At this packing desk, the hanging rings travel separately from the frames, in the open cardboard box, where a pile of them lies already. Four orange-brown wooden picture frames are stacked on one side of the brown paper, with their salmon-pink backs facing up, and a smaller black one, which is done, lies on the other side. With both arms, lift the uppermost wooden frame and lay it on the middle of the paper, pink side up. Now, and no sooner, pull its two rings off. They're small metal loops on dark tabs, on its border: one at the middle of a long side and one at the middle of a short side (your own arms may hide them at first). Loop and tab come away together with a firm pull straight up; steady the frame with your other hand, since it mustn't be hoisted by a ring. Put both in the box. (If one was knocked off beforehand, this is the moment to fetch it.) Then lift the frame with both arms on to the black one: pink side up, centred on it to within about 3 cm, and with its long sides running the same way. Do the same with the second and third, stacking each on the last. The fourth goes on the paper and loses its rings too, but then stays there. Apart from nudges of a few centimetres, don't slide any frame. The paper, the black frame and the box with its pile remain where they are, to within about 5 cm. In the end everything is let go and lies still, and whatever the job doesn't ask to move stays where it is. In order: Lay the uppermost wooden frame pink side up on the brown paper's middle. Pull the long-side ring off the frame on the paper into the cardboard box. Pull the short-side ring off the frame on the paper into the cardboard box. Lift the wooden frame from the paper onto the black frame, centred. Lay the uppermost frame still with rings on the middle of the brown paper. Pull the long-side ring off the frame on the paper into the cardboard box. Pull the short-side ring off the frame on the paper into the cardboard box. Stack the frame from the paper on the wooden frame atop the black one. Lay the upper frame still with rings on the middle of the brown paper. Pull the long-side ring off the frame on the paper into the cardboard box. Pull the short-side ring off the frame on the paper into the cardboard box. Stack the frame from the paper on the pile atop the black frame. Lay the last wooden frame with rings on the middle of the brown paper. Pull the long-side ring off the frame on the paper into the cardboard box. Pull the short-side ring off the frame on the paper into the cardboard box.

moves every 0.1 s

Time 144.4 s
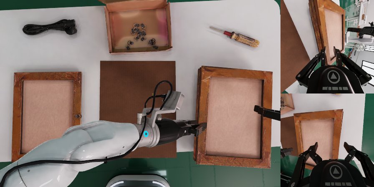C585 R608682251476594526597525497102e613575179 L554680237574567504567428482032e432597205

L500498504
L500498503
L500498503
L500498503
L500498504
L500498504
L499498503
L499499503
L500499503
L500499503
L500499503
L500498502
L500498502
L500498502
L500499503
L500499503
L500499502
L500498502
L500498502
L500499502
L500499502
R487495499500500501500 L487494504501499502500
R474489497500499503500 L473489505502499503500
R457491493501497505460 L452490511503498505540
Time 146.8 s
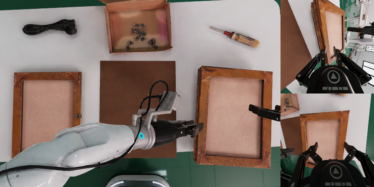C585 R600679252473593526596528498099e614575177 L548677237572569505569429482037e427594205

R447495490500498506460 L437496513503497506540
R439502488499497506460 L430503514503497507540
R440507489499497506460 L429508514502497507540
R437509490500497507468 L430510512502497507530
R436510489500497507479 L431509512502496507517
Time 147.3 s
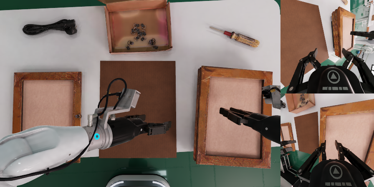C585 R570680249462589525592539501035e616578172 L516680242564576510577438482100e407588199

R434510489500496507492 L431509511502496506505
R435510490499496507500 L431509511502497506500
R434510489499497507500 L430510510502496507500
R433509490500497507500 L431511510502496507500
R432509489499495507500 L431510510502497506500
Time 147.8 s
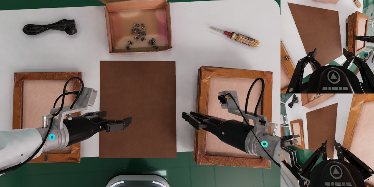C585 R539683245451584524587549505031e612585174 L484684245555582516584448482102e393583190

R433509489498495508500 L431509510501496506500
R430507490498495508500 L430510508501495507500
R430508489498496508500 L432510508502496507500e483499480
R429508489499496508500 L432510509502496506500e486500481
R430508489499496508500 L431513506501496506500
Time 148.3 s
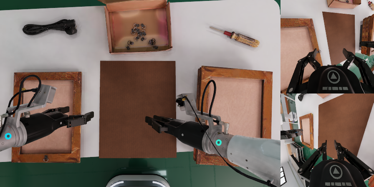C585 R511686242441578519580559508031e603594180 L454688250545587521589457484102e386581182

R430507488499496508500 L432512505500496506500
R430507489500497507500 L433509507501496506500
R430508489501498506500e465529505 L434509507502496506500
R429506488501498506500e463530503 L434510507502495506500
R427505486500498507500 L433511506501495506500
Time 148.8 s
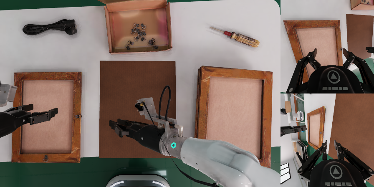C585 R476690239432571518573567512031e586607185 L418694253533591526594469487102e382580177

R428506487500497508500 L434510506501496506500
R437509488499497507500 L444511506501497505500
R445512489499498505500 L455512506501497503500
R460515492499499503500 L471517504
R471519493 L482521502
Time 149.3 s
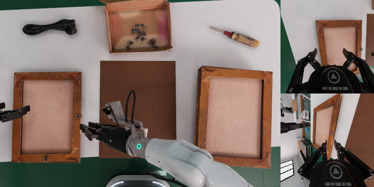C585 R452695236426565517567573514031e570615186 L392701255525592529597477490102e386582181

R486514495 L497514500
R492505495 L506504502
R498501497 L505499504
R500501498
L501499502
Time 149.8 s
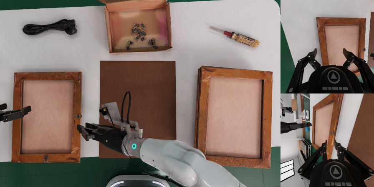C585 R449697235426565516567573514031e567616185 L392704254526593528597476491102e390585185

L501498502
R500501499 L500498502
R500501499 L500498501
hold
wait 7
R498502499503498500500 L497503498501499500500
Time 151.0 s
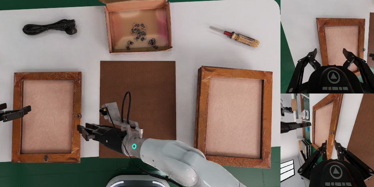C585 R449698235426565516567573515031e566617185 L392703255526592529597475491102e389585185

R495505499506497500500 L494506495501497500500
R495509499504498501500 L494511491
R496512498 L497513493
R495512499 L505514497
R491511500e491500503 L509515498
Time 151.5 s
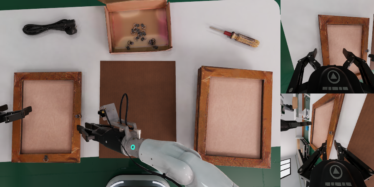C585 R447703234425564517566573520031e564619183 L391708254525592530597476493102e388587182

R489509499e490498505 L511513498
R490507502 L512511498
R489499505 L512507497
R489496502 L511504495499501499500
R491493503501500501500 L511502494499502498500
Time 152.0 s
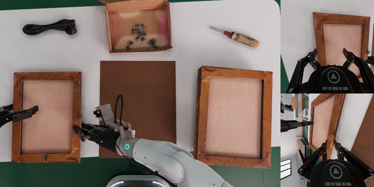C585 R443705234425564517566573519031e560618185 L395711254525592531597476493103e388589180

R491491503 L517501495499502497500
R488487504501500503500 L523500495499502496500
R486483504502500504500 L528499495499503495500
R483473506501501502500 L530492496499503495500
R480464509501502500500 L532485498498503494500
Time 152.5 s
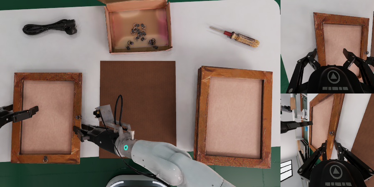C585 R443705233427566517568572515033e561617186 L396709254526592531597475494104e387588179

R479465511505499502500 L529488497499504495500
R479469512506498504500 L527494497499503495500
R481475508503500505500 L529499494498503495500
R480475507503500505500 L528500494498503495500
R480476507503500505500 L529500494498503495500
